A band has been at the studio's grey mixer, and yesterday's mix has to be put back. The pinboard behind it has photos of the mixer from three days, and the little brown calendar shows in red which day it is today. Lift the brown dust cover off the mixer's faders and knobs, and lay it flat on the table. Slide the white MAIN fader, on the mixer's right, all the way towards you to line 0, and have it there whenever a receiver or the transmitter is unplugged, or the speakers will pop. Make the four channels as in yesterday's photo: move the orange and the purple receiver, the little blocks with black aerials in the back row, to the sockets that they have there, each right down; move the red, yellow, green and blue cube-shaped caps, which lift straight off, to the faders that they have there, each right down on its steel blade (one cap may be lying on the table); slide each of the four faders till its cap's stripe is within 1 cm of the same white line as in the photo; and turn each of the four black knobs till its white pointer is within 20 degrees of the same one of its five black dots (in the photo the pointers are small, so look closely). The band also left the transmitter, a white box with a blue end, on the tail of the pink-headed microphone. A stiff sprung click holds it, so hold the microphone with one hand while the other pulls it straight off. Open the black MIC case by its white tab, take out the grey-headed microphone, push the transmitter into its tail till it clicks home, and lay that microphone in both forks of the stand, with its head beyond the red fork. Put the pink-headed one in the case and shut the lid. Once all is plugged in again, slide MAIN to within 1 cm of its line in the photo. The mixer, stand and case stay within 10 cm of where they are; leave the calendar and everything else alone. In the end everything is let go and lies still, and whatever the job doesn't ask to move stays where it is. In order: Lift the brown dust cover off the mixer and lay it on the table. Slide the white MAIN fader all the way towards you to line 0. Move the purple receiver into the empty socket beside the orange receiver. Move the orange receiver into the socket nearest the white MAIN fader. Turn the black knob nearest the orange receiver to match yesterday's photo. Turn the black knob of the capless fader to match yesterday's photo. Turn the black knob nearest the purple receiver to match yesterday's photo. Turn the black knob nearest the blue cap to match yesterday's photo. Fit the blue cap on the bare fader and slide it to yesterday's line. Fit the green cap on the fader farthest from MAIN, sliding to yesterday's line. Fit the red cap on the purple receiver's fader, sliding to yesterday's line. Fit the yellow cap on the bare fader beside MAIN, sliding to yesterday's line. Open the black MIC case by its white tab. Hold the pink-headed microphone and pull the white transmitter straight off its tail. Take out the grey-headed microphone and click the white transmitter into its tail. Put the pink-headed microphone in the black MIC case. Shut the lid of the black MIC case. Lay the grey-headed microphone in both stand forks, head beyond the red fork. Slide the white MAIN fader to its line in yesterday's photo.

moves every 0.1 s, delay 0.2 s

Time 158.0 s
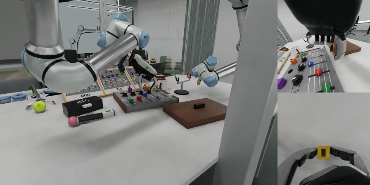C517 R642585594469593520556501583023 L513562466500600500592500540045

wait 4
R490494497500499500490
R465479487499495500490
R434456474497490500490
R415432465496485500490
R415414461497483499490
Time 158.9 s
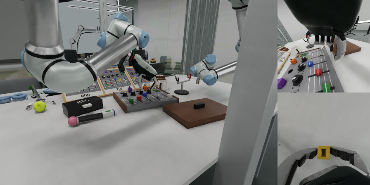C517 R627575588468593516549502587023 L513562466500600500592500540045

R428404461498482499490
R448407465500483499490
R469422473501486499490
R485450484501491499490
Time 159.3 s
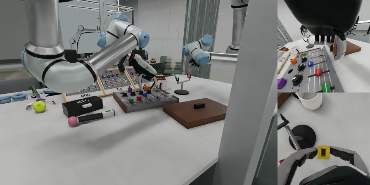C517 R603542574467594506529504596023 L513562466500600500592500540045

R494477494500496499490
R498494500
hold
hold
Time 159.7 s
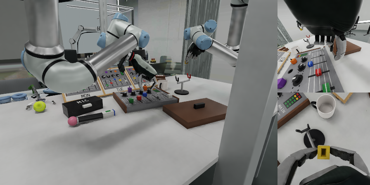C517 R601532571467594505523503597023 L513562466500600500592500540045

hold
R490506496501498500490
R463521485501492500490
R428542464502483499490
R399560437502475499490
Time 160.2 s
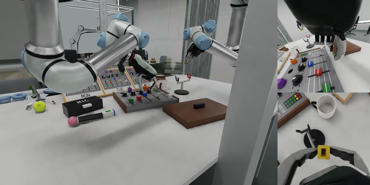C517 R597535569467594504521503598023 L513562466500600500592500540045

R386571408502471500490
R425547433501481500490
R431545418500481501490
R431547397500479503490
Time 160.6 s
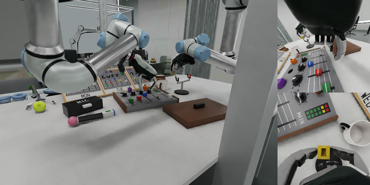C517 R559558541468595496488501599023 L513562466500600500592500540046

R441540409499482503490
R457529416500486503490
R466524421499488503490
R468523418499488503490
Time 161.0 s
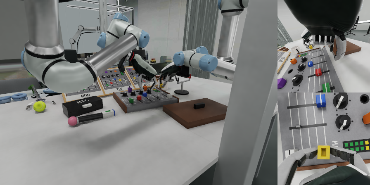C517 R542570513467594489470500595023 L513562466500600500592500540046

R487509464500495502490
R497502491
hold
hold
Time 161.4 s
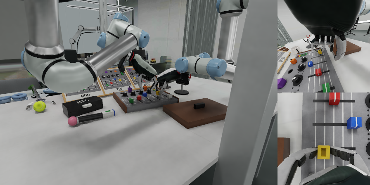C517 R534576493465593485460500592023 L513562466500600500592500540046

hold
R499500504495502503490
R495497515484508512490
R488488529469515524490
R483472537459518533490
